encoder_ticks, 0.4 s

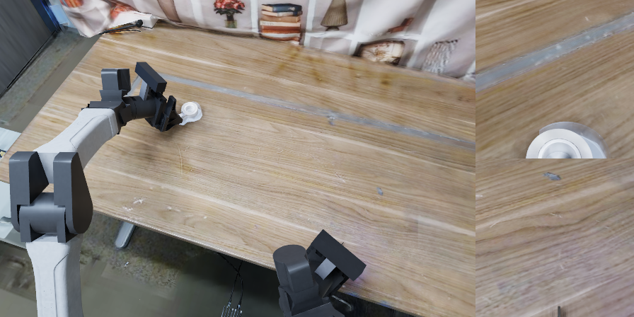R joints 34 98 37 11 51 41, 341 -154 18, 78 -41 -48, -46 -89 2, 41. L joints 16 143 113 -13 40 29, 609 324 30, 72 -46 -52, -53 -85 2, 52. Camera 147 -4 733, 47 14 -87, 29 -96 0
2439,3163,2473,2171,2628,2517,41,2227,3676,3333,1903,2501,2378,52

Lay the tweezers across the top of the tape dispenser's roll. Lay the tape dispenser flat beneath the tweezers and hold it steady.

2429,3189,2464,2216,2623,2508,42,2220,3688,3314,1950,2492,2368,51
